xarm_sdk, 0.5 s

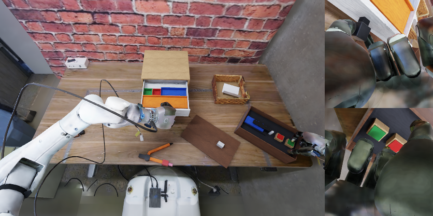R 386 -600 114, 23 31 -92, -81 59 0, 49, tips 39 -132 243, 40 -192 243, 32 -140 150, 53 -143 143, 67 -149 120. L 495 -4 187, 57 -1 -82, -2 -100 0, 19, tips -5 151 235, -5 181 234, 4 149 142, 22 154 133, 41 162 118. Camera 148 3 833, 52 0 -85, 1 -100 0
right.set_servo_cartesian([386.0, -600.3, 113.9, -179.9, 22.8, -126.2])
right.set_gripper_position(440)
right.move_thumb(38.7, -131.7, 242.8)
right.move_index(40.2, -192.0, 243.4)
right.move_middle(31.6, -140.0, 149.7)
right.move_ring(53.2, -143.5, 142.6)
right.move_little(67.0, -149.1, 119.7)
left.set_servo_cartesian([494.7, -4.3, 186.7, 179.9, -34.7, -1.1])
left.set_gripper_position(164)
left.move_thumb(-4.6, 151.3, 235.3)
left.move_index(-4.9, 180.7, 234.2)
left.move_middle(4.0, 149.4, 142.2)
left.move_ring(22.1, 153.6, 132.6)
left.move_little(41.0, 161.7, 117.7)

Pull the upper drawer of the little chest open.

right.set_servo_cartesian([382.4, -637.6, 107.0, -179.9, 20.2, -126.8])
right.set_gripper_position(471)
right.move_index(40.4, -191.3, 243.2)
left.set_servo_cartesian([488.0, -4.5, 187.2, 179.9, -34.7, -1.2])
left.set_gripper_position(393)
left.move_thumb(-8.9, 141.2, 239.6)
left.move_index(-8.1, 192.1, 237.7)
